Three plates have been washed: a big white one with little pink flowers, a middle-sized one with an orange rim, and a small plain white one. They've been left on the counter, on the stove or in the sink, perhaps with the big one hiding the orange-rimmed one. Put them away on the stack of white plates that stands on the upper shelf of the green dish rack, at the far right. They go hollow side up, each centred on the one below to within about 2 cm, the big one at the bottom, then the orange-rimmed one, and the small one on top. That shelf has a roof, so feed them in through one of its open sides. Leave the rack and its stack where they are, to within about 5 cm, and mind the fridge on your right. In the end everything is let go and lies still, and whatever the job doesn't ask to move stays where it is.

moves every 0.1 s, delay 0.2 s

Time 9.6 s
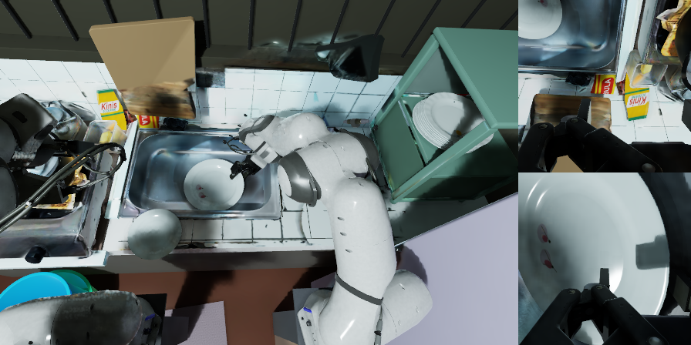C561 R499758386446582478576558529063e548617322 L406636337496585552400499494088e428598186

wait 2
R499500499
R497500499
R495501498
R493501497
R494501498
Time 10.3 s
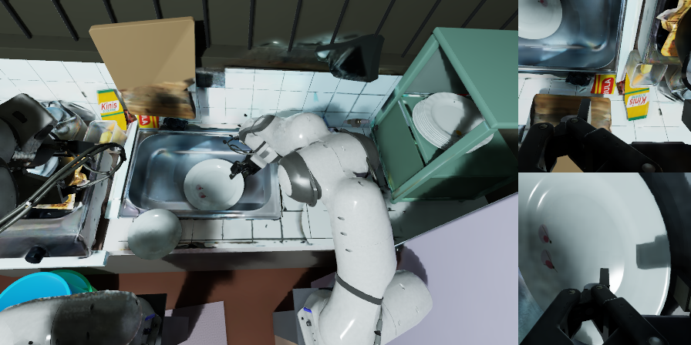C561 R499758385446581478576558530063e548617322 L406636337496585552400499494088e428598186

R495502498
R496502499
R498502500
R499502500
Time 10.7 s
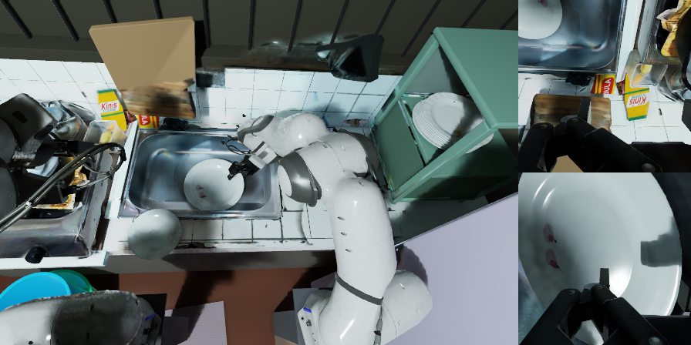C561 R497758385446581477575559530063e548617322 L406636337496585552400499494088e428598186

R500502501
R500502501
R500502501
R500502501
hold
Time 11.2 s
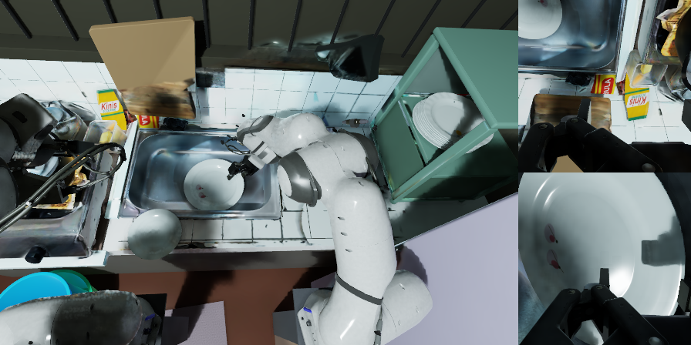C561 R497758385446581477576559529063e548617322 L406636337496585552400499494088e428598186

hold
hold
hold
R501501499501500500460
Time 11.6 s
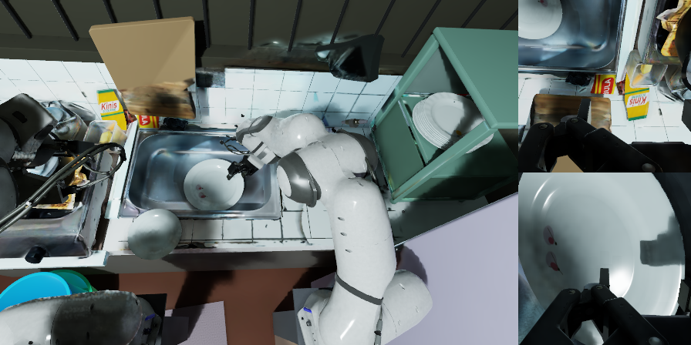C561 R496758385446581478576558529063e548617322 L406636337496585552400499494088e428598186

R501501499501500500460
R500501499500500500460
R499500498500499500460
R498499498500499501460
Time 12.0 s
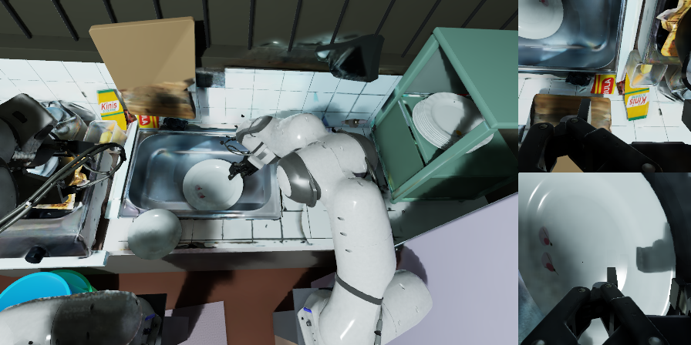C561 R497759385447582479577557529040e548617322 L406636337496585552400499494088e428598186

R498497499500499501469
R499497500500499501479
R500497501500500501484
R500497501500500501484
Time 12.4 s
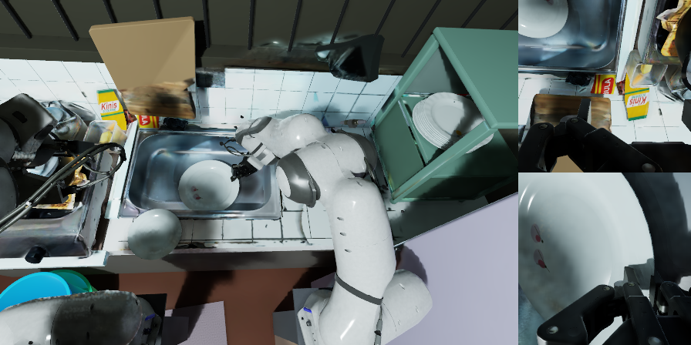C561 R497759384447582478577557529016e547617322 L406636337496585552400499494088e428598186

R500497501500500501484
R500497501
R500497501
R500497500
R500498500
R500495499499500502490
R500493499
R498487499499499505490
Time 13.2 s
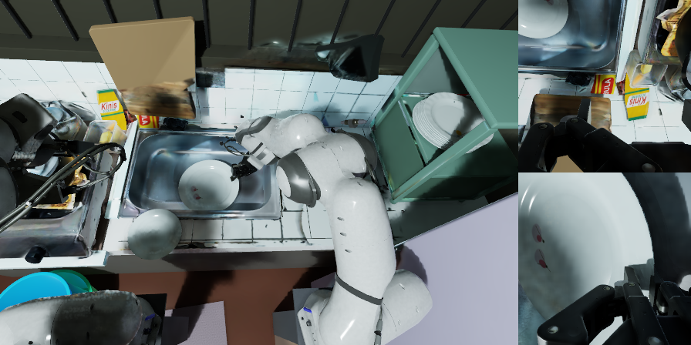C561 R496759385447582478576558530016e548617322 L406636337496585552400499494088e428598186

R497482498499498506490
R496477497497498509490
R496473496496499512486
R497469495495499515487
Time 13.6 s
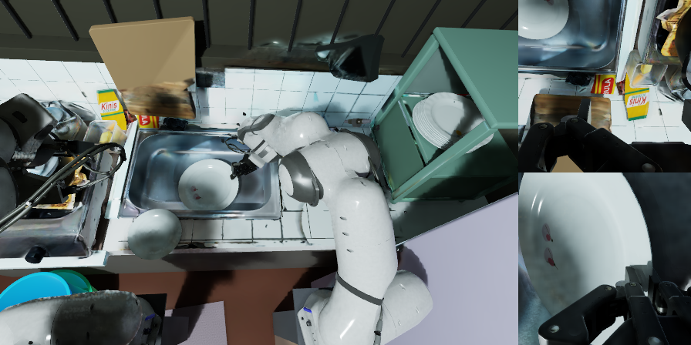C561 R496755385443579477573562529012e550616322 L406636337496585552400499494088e428598186

R498467495494499516489
R500464496493499518491
R503460498493499519493
R504456501493499519495
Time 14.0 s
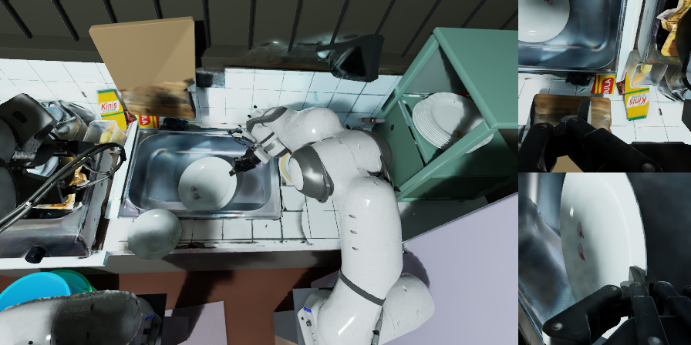C561 R494745384431567472562574525004e556614322 L406636337496585552400499494088e428598186

R502449503492499520495
R499441506493498520495
R498436507493498519495
R497444506494498516495
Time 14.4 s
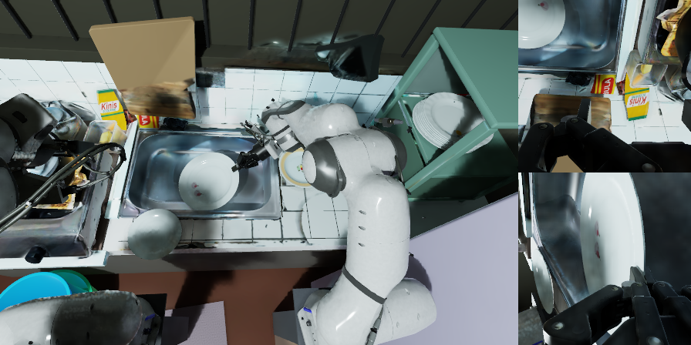C561 R496733384421552467548585520005e563613324 L406636337496585552400499494088e428598186

R497453504495498513495
R496469502496498508495
R495481500496499505495
R495488499496499503495
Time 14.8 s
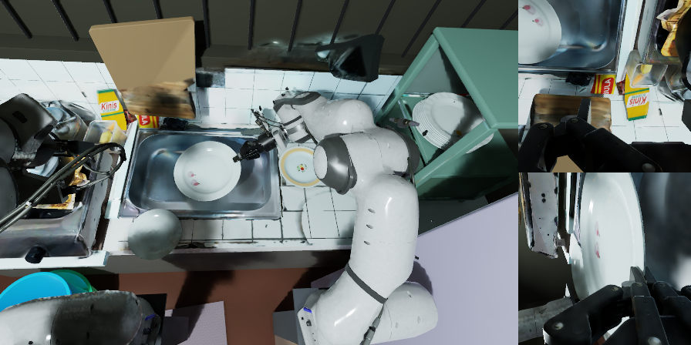C561 R497720387416541464537591518004e567611324 L406636337496585552400499494088e428598186

R495491498496500503495
R496491498496500503495
R496491499496500502495
R497493500497500502495
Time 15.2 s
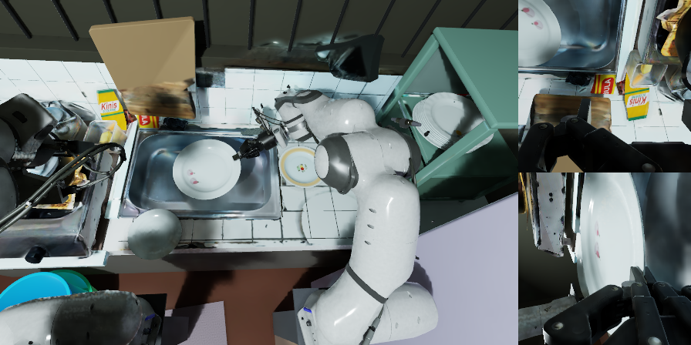C561 R496719387416540464536592518004e568611324 L406636337496585552400499494088e428598186

R498495501
R499498501
hold
hold
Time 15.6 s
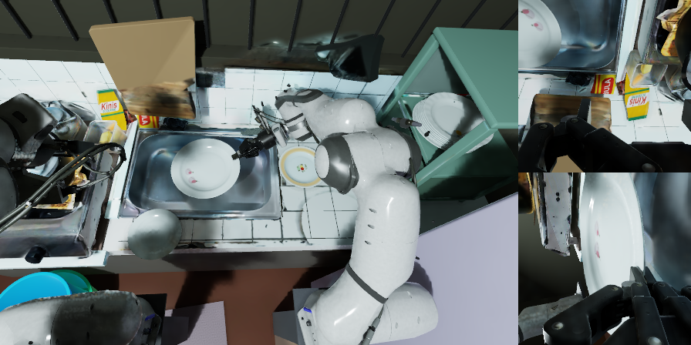C561 R496717386415537463534593516004e568611324 L406636337496585552400499494088e428598186

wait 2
R499496492500496500495
R499490483500492500495
R499480467500484500495
R500473454501477499495
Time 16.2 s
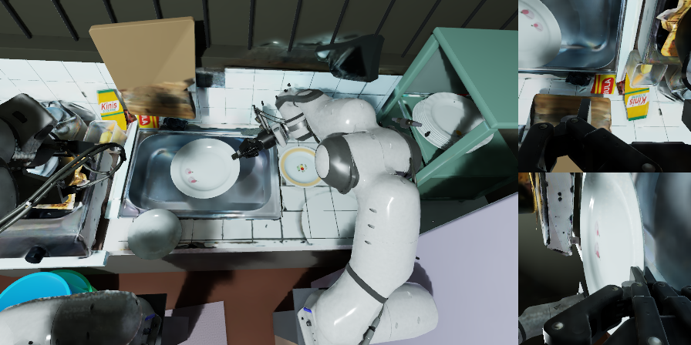C561 R495716385415536461532593515004e568611324 L406636337496585552400499494088e428598186

R501467444502472498495
R501463441503470497495
R501462439503470497495
R502463439504470498495
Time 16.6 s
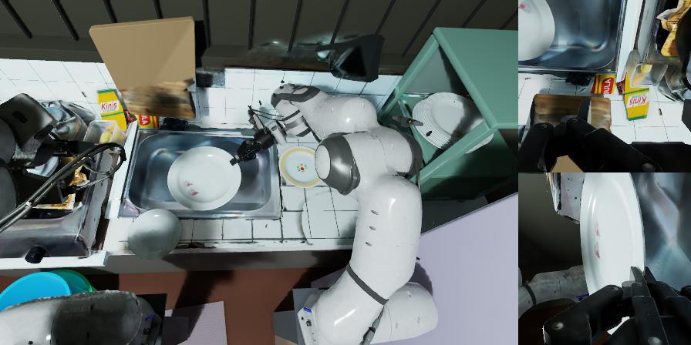C561 R494708372426533442527594520004e566608322 L406636337496585552400499494088e428598186

R503464439504470499495
R504466439504470499495
R505466439503470499495
R506466439503470500495
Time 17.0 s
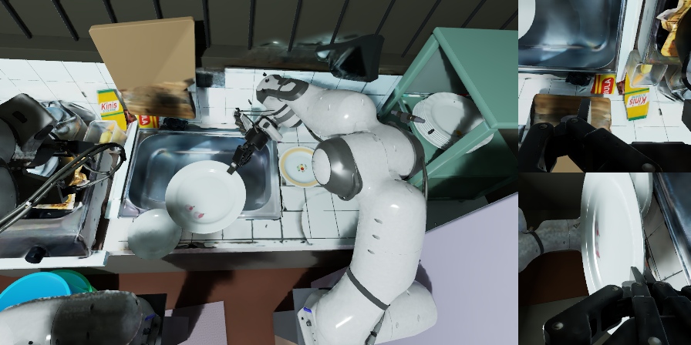C561 R493696355446534423520594527004e563603317 L406636337496585552400499494088e428598186

R509468442503470500495
R511469446503470500495
R515471453503471500495
R518473459503471500495
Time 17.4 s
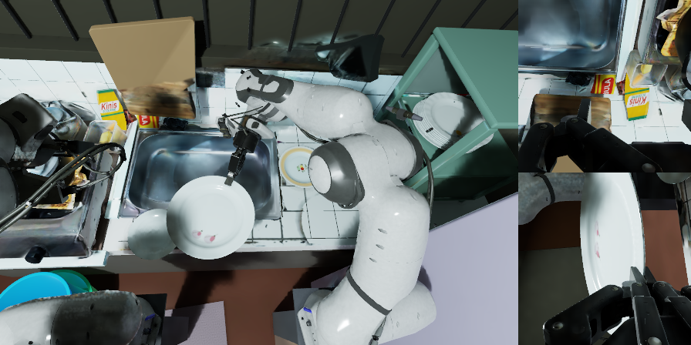C561 R493685339471533410511594532004e559599313 L406636337496585552400499494088e428598186

R522475468503470501495
R525477476503470501495
R528479485503470501495
R530481492502470501495
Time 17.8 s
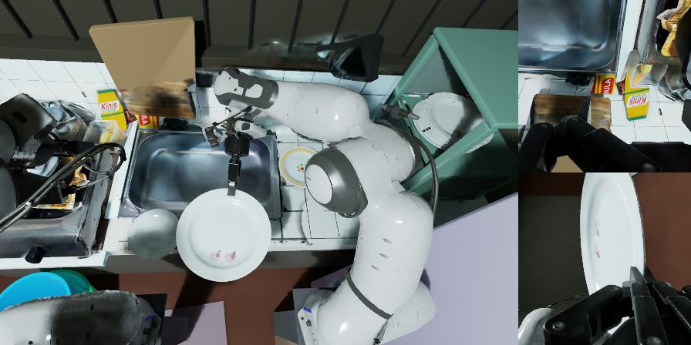C561 R497678329494533406503594533004e556596309 L406636337496585552400499494088e428598186

R534484500502470501495
R536486506501469501495
R539489514501469501495
R540491520500469501495
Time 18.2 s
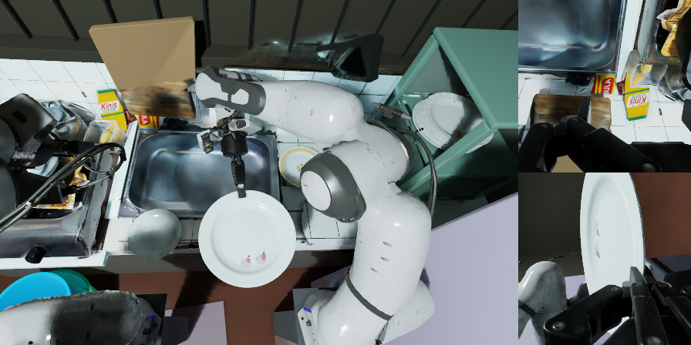C561 R507671326524535409491594534004e552595308 L406636337496585552400499494088e428598186

R541494527500470501495
R541496531499472501495
R533498527499477500495
R533497528499478500495
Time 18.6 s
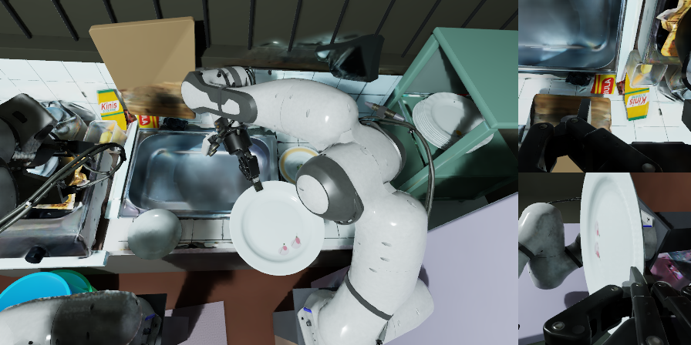C561 R520668332548536420482593531004e550596307 L406636337496585552400499494088e428598186

R534497529499477500495
R531496527499478500495
R533495528498477500495
R536494529498476500495
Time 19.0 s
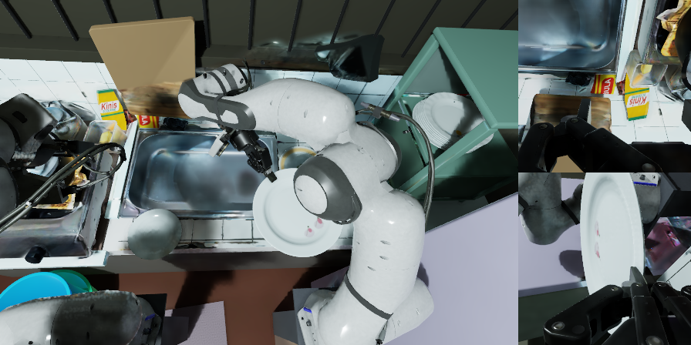C561 R529669340562536430476593527004e550597308 L406636337496585552400499494088e428598186

R534494525498478499495
R537494526499477499495
R540495527499475500495
R537495525500476501495
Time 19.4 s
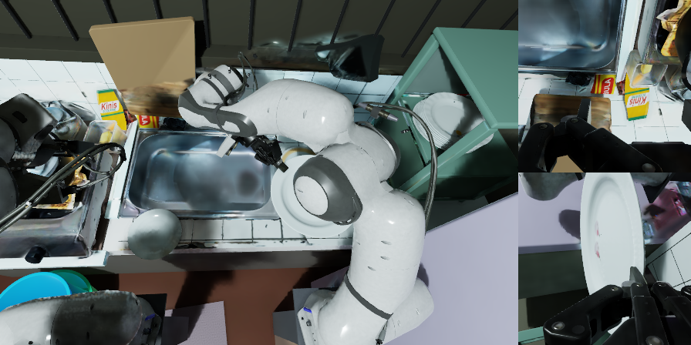C561 R537668347573534440473594522005e550596307 L406636337496585552400499494088e428598186

R539494526500475501495
R541492527500473501495
R538492525500475501495
R540491526500474501495
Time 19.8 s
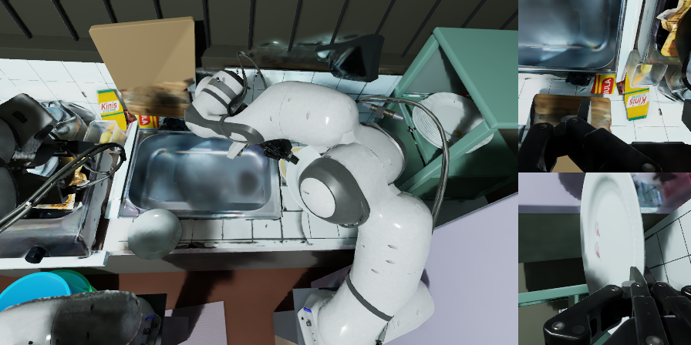C561 R547668356583534456470594515005e552593305 L406636337496585552400499494088e428598186

R542491528499472501495
R538491526499474500495
R537490525499474500495
R532490522499476499495
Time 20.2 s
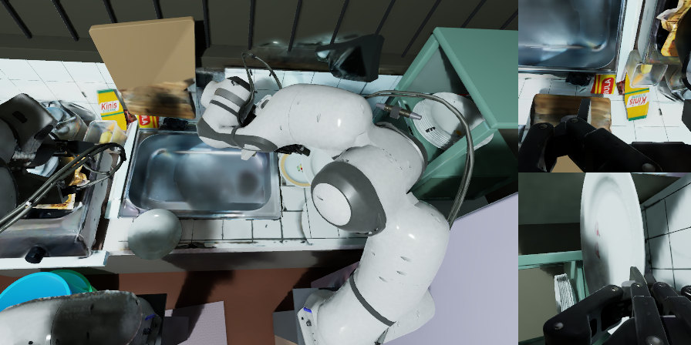C561 R558667364589535472466594510005e555588300 L406636337496585552400499494088e428598186

R529490521499477499495
R524490519499479499495
R520490517498481499495
R516490515498483499495
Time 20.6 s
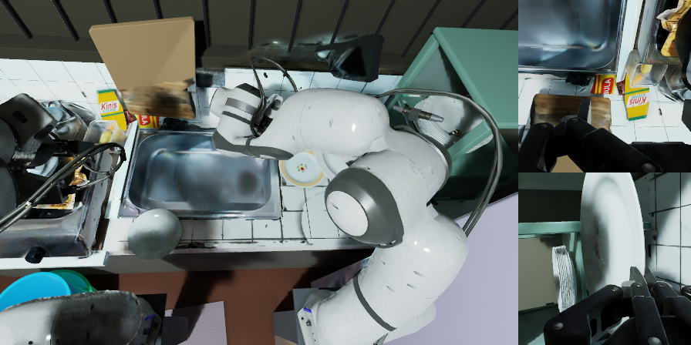C561 R566667369592535485465594506005e559583295 L406636337496585552400499494088e428598186

R514490514498484499495
R512491514498485499495
R511491514498485499495
R511491514498486499495
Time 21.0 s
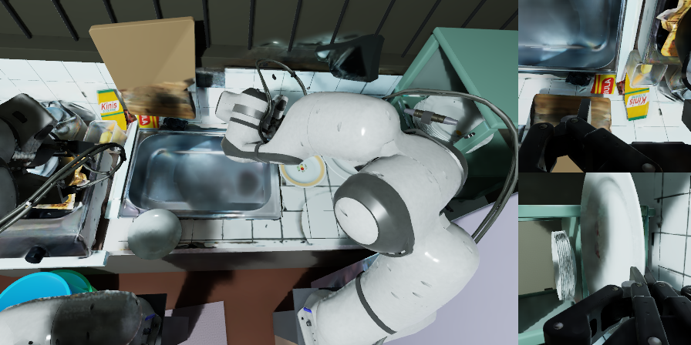C561 R569666371593535492465594503005e561581292 L406636337496585552400499494088e428598186

R510491514499486499495
R508491512499487499495
R506491510498489498495
R504491509498490498495
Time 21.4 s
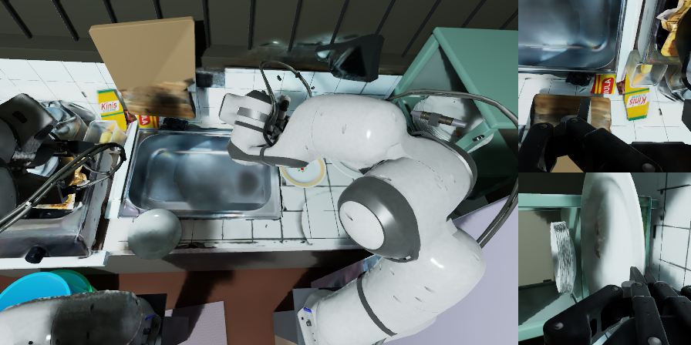C561 R572666373593536496464593502005e561580290 L406636337496585552400499494088e428598186

R503491509498490498495
R502491509498490499495
R502491509498490499495
R501492507499492499495
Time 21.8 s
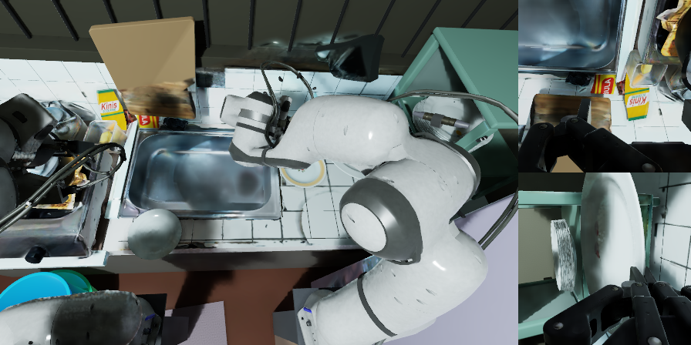C561 R572666373594535498465594501005e562579288 L406636337496585552400499494088e428598186

R501494503499495499495
R499497501499497499495
hold
hold
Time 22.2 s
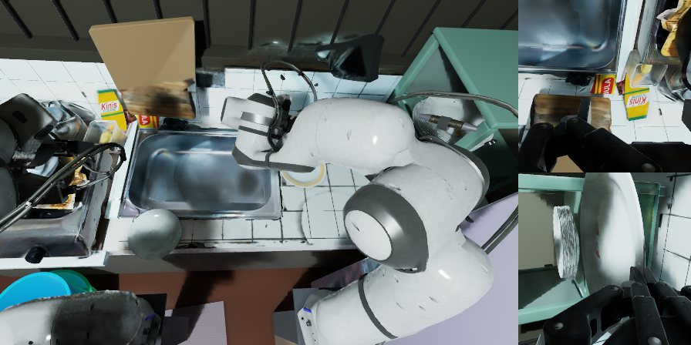C561 R573664375594534504466594497005e562578286 L406636337496585552400499494088e428598186

R500502502
R500501502
R500501502
R499501502
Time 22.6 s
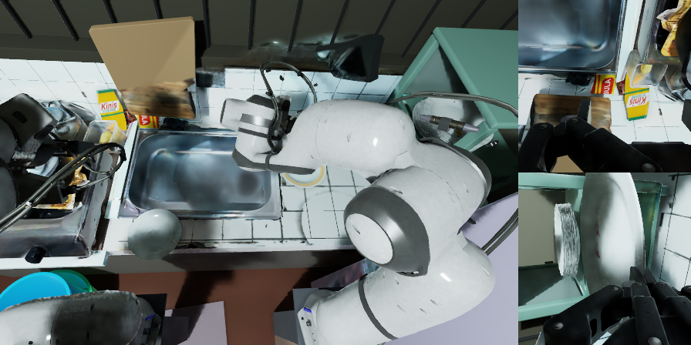C561 R573664375594534505466594497005e562578285 L406636337496585552400499494088e428598186

R499501502
R499501501
R508496505500499500495
R518490508
R530484511500497501495
R539478511500496501495
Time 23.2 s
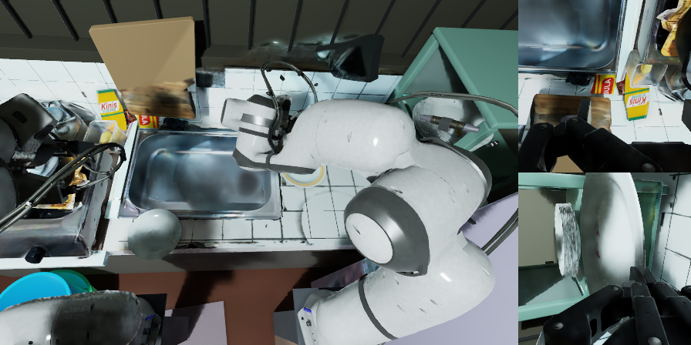C561 R574663376594533505467594496005e563577285 L406636337496585552400499494088e428598186

R543474510500495501495
R533479504500496501495
R533480502500495501495
R534482503500495500495
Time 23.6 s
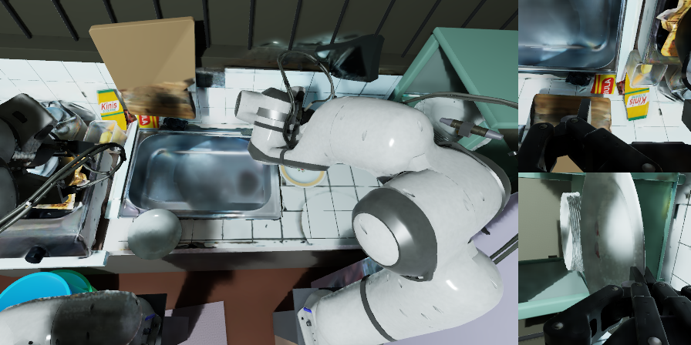C561 R585658381594534508466594495005e566576282 L406636337496585552400499494088e428598186

R540482505500495500495
R532486502500496500495
R535488502500497501495
R536489503500497501495
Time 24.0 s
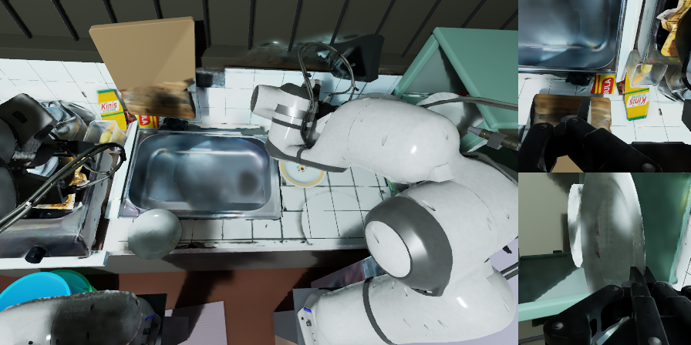C561 R594653384593534511467594494005e568574278 L406636337496585552400499494088e428598186

R542489506500497501495
R533491504
R534493504
R536494505
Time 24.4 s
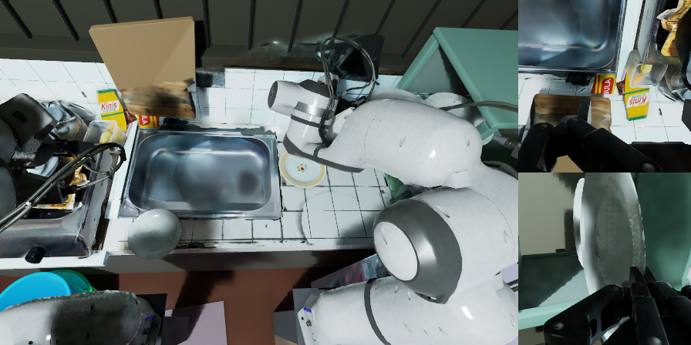C561 R606650387593534513466594493005e571573275 L406636337496585552400499494088e428598186

R541494507
R533495504
R535496503
R536496503
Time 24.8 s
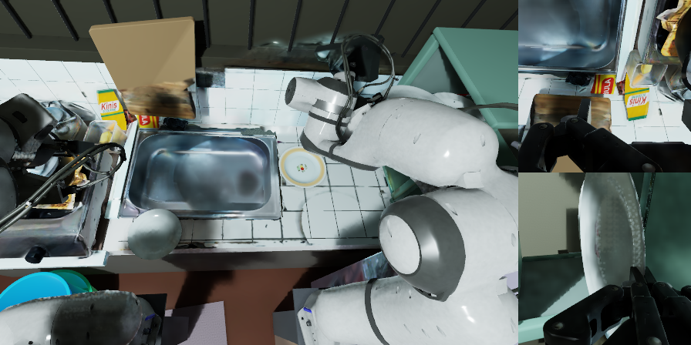C561 R618649389593534513466594493005e573573274 L406636337496585552400499494088e428598186

R541496504
R533496503
R535497502
R536498502
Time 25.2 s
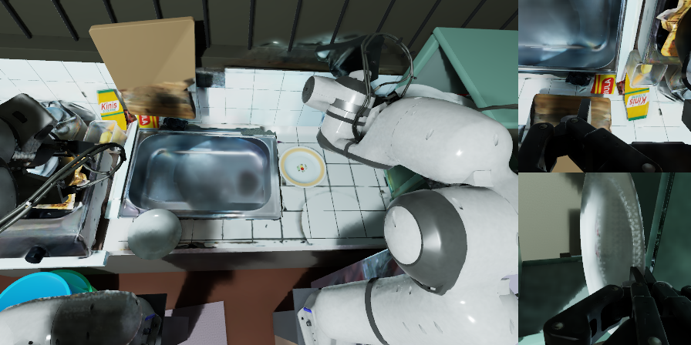C561 R629648391593534513467594492004e575573275 L406636337496585552400499494088e428598186

R542498503
R533499503
R535499505501499502495
R535500509501499503495
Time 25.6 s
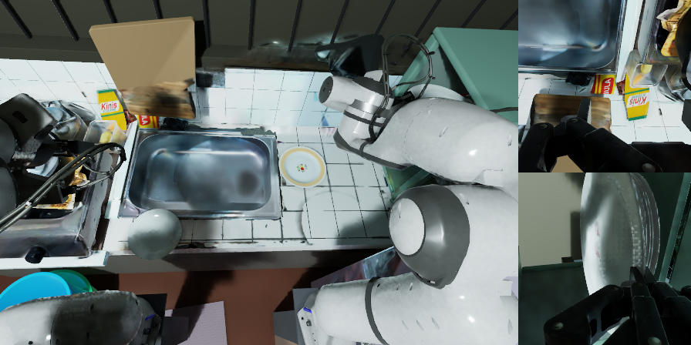C561 R641648391593534513467594492005e577573275 L406636337496585552400499494088e428598186

R537500513501499503495
R533499514
R529502514501499503495
R524504514501499503495
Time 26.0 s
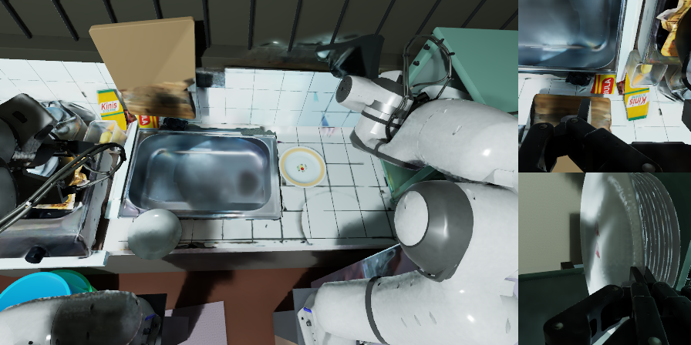C561 R651648392592536513465593492005e580573275 L406636337496585552400499494088e428598186

R520506514501499503495
R518505513501499503495
R514504512501499503495
R510504511
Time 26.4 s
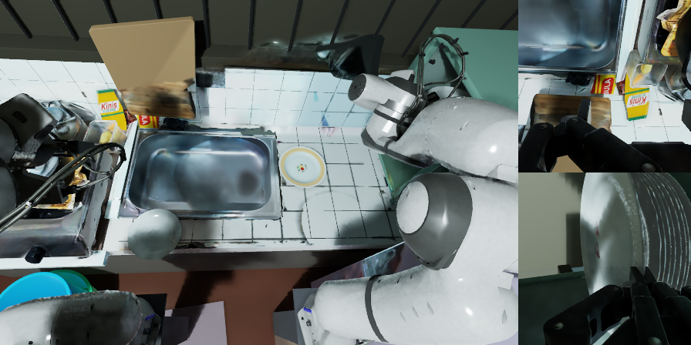C561 R657650393591538513462592492005e581574277 L406636337496585552400499494088e428598186

R507506509
R505508509
R504507508
R503507508
